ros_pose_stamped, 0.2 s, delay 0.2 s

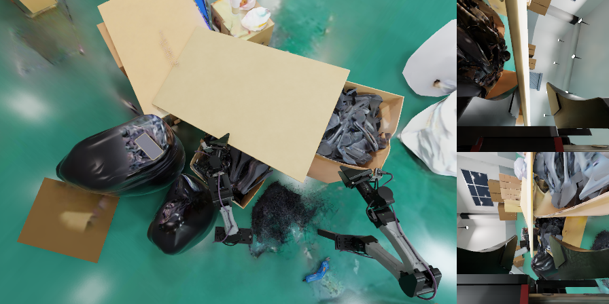R 356 -171 690, 88 38 -28, -15 -32 -93, 74. L 538 390 542, 99 -16 -3, 7 27 96, 55. Camera 172 360 1719, 23 2 -97, 6 -100 -1
right_pose: {position: {x: 0.3563, y: -0.1711, z: 0.6900}, orientation: {x: -0.715, y: 0.356, z: -0.388, w: 0.460}}
right_gripper: {position: 0.0741}
left_pose: {position: {x: 0.5383, y: 0.3898, z: 0.5424}, orientation: {x: 0.475, y: 0.537, z: 0.373, w: 0.589}}
left_gripper: {position: 0.0549}

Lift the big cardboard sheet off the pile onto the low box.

right_pose: {position: {x: 0.3627, y: -0.1569, z: 0.6882}, orientation: {x: -0.697, y: 0.364, z: -0.397, w: 0.474}}
right_gripper: {position: 0.0736}
left_pose: {position: {x: 0.5769, y: 0.4163, z: 0.4992}, orientation: {x: 0.489, y: 0.548, z: 0.341, w: 0.587}}
left_gripper: {position: 0.0536}
